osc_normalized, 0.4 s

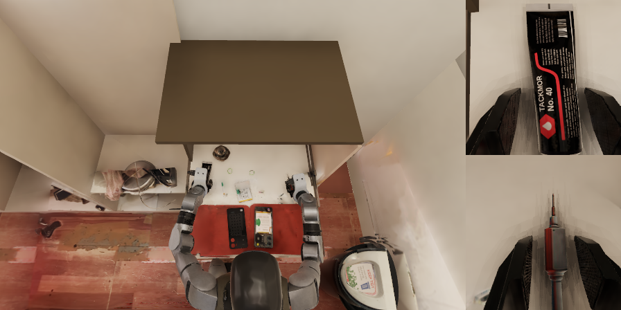R 406 -206 17, 72 16 -68, 22 -98 0, 33. L 429 175 14, 67 -9 -74, -13 -99 1, 52. Camera 56 59 1055, 43 -1 -90, -1 -100 1

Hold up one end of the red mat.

[-0.003, 0.000, -0.001, 0.000, 0.001, 0.005, 0.17, 0.001, -0.004, 0.000, 0.001, -0.005, -0.002, -0.26]
